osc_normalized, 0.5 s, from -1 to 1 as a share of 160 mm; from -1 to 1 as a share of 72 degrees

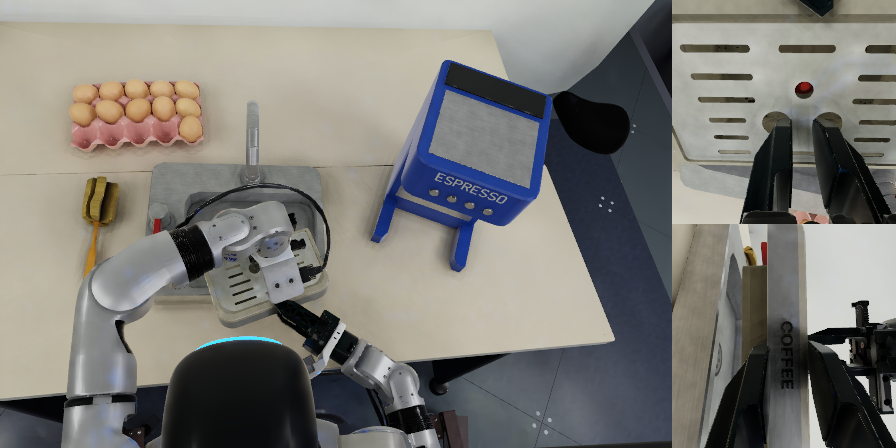R 232 -48 101, 56 83 3, -3 -2 100, 21. L 298 -25 116, 3 1 -100, -33 94 0, 13. Camera 5 -4 858, 43 -17 -89, -7 -99 15

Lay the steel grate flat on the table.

[0.106, 0.031, 0.014, 0.000, 0.006, -0.013, 1.00, -0.206, 0.422, 0.104, 0.001, 0.013, -0.115, 1.00]
